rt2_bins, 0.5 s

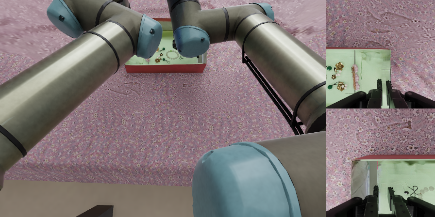R 666 -116 22, 0 -24 -97, -3 97 -24, 18. L 658 121 78, 0 0 -100, -4 100 0, 8. Camera 260 -22 683, 28 2 -96, 4 -100 -1

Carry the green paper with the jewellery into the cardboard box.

0 127 132 160 141 127 128 194 128 126 128 128 128 128 255
